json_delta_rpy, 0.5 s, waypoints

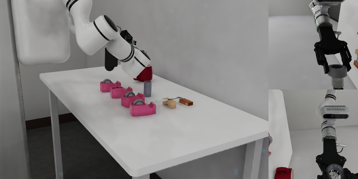R 358 26 245, 31 95 4, 2 -5 100, 42. L 405 57 245, 48 -86 -17, -8 15 -99, 3. Camera -184 -1149 440, 42 86 -29, 90 -44 0

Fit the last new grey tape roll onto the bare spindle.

{"right": {"position": {"x": 0.2, "y": 0.0, "z": 0.0}, "grip": 0.00}, "left": {"position": {"x": -11.1, "y": -5.6, "z": 0.6}, "rotation": {"roll": 0.1, "pitch": 0.2, "yaw": 0.3}, "grip": 0.00}}
